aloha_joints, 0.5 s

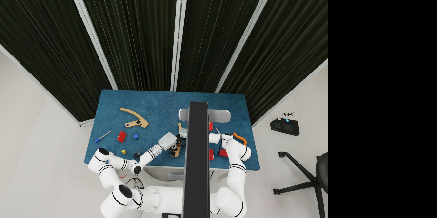R joints 65 -92 -16 -46 -116 71 75, 343 -39 119, -65 46 -61, 49 86 12, 27, tips -9 77 132, -8 127 138, -15 90 84, -33 89 79, -52 94 76. L joints -43 -97 -9 -100 77 56 23, 325 -37 156, -7 -67 -74, 78 -50 38, 39, tips -7 62 136, -5 123 143, 5 84 87, 23 85 82, 42 91 79. Camera -11 51 1268, 48 1 -88, 4 -100 1
[-0.748, -1.695, -0.165, -1.751, 1.335, 0.983, 0.399, 0.38, -0.007, 0.062, 0.136, -0.005, 0.123, 0.143, 0.005, 0.084, 0.087, 0.023, 0.085, 0.082, 0.042, 0.091, 0.079, 1.134, -1.610, -0.280, -0.811, -2.020, 1.241, 1.305, 0.26, -0.009, 0.077, 0.132, -0.008, 0.127, 0.138, -0.015, 0.090, 0.084, -0.033, 0.089, 0.079, -0.052, 0.094, 0.076]

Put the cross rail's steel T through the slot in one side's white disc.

[-0.746, -1.699, -0.164, -1.749, 1.332, 0.988, 0.406, 0.00, -0.007, 0.070, 0.134, -0.005, 0.115, 0.141, 0.006, 0.084, 0.087, 0.023, 0.085, 0.082, 0.042, 0.091, 0.079, 1.134, -1.610, -0.280, -0.811, -2.020, 1.241, 1.306, 0.00, -0.009, 0.077, 0.132, -0.008, 0.128, 0.139, -0.015, 0.090, 0.084, -0.033, 0.089, 0.079, -0.052, 0.094, 0.076]
